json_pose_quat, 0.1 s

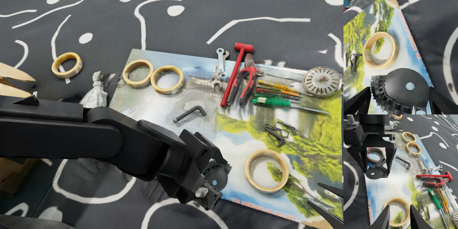R 358 -197 234, 39 79 -47, 90 -24 35, 22. L 373 -53 111, 14 -62 -77, -86 31 -40, 65. Camera 271 -80 554, 40 29 -87, 34 -93 -15
{"right": {"position": [0.358, -0.197, 0.234], "rotation": [0.176, -0.623, -0.590, -0.483], "gripper": 0.022}, "left": {"position": [0.373, -0.053, 0.111], "rotation": [0.109, 0.495, -0.801, 0.320], "gripper": 0.065}}

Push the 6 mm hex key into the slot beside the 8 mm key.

{"right": {"position": [0.357, -0.199, 0.235], "rotation": [0.177, -0.619, -0.595, -0.480], "gripper": 0.023}, "left": {"position": [0.375, -0.055, 0.101], "rotation": [0.102, 0.563, -0.767, 0.290], "gripper": 0.025}}
